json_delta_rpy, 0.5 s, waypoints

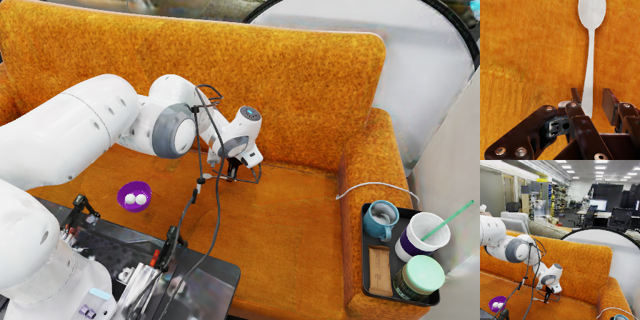R 606 -105 9, -7 20 -98, 97 24 -2, 29. Camera -74 -383 1065, 57 20 -79, 33 -94 0

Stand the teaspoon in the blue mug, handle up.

{"arm": {"position": {"x": 0.3, "y": -3.3, "z": -8.5}, "rotation": {"roll": -2.0, "pitch": 1.7, "yaw": 0.1}}}
